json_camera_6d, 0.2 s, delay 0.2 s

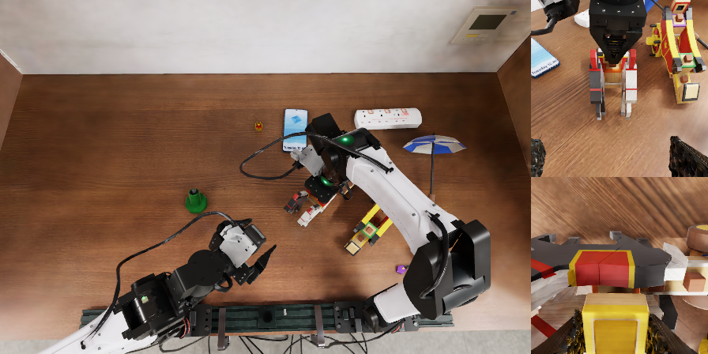R 141 33 792, -3 34 94, 74 -63 25, 31. L -13 123 661, 67 -40 63, 67 69 -27, 74. Camera 860, 1 -39 -92
{"right": {"position": [0.141, 0.033, 0.792], "rotation": [-0.675, -0.701, 0.230, 0.737, -0.627, 0.251], "gripper": 0.031}, "left": {"position": [-0.013, 0.123, 0.661], "rotation": [0.327, -0.603, -0.728, 0.670, 0.691, -0.271], "gripper": 0.074}}

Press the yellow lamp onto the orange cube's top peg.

{"right": {"position": [0.141, 0.038, 0.802], "rotation": [-0.676, -0.689, 0.263, 0.737, -0.622, 0.264], "gripper": 0.000}, "left": {"position": [-0.013, 0.123, 0.661], "rotation": [0.327, -0.603, -0.728, 0.670, 0.691, -0.272], "gripper": 0.074}}
